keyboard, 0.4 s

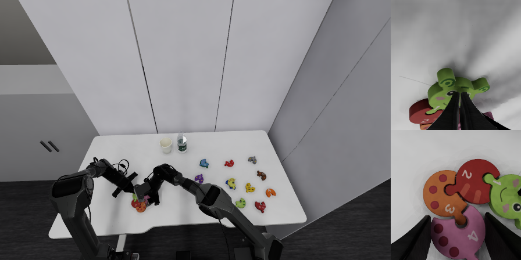R -236 851 325, -45 85 -26, -54 -2 84, 49. L -304 854 369, 52 84 -16, 66 -27 71, 0. Camera 880, 1 72 69, 100 -1 0

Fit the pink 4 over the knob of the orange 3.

R> f4 x11
